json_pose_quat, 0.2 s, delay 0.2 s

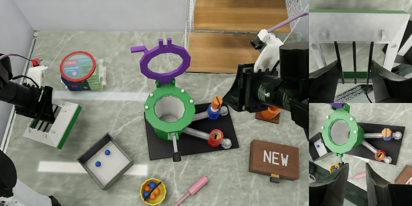R 292 -162 314, 58 45 -68, 31 -89 -32, 30. L 299 373 127, 16 -35 -92, -29 -91 29, 50. Camera 6 -4 869, 43 5 -90, 5 -100 -3
{"right": {"position": [0.292, -0.162, 0.314], "rotation": [0.210, -0.913, -0.093, -0.337], "gripper": 0.030}, "left": {"position": [0.299, 0.373, 0.127], "rotation": [0.165, 0.972, -0.131, 0.105], "gripper": 0.050}}

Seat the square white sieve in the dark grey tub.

{"right": {"position": [0.287, -0.129, 0.312], "rotation": [0.343, -0.884, -0.039, -0.314]}, "left": {"position": [0.290, 0.307, 0.186], "rotation": [0.293, 0.942, -0.075, 0.143], "gripper": 0.008}}
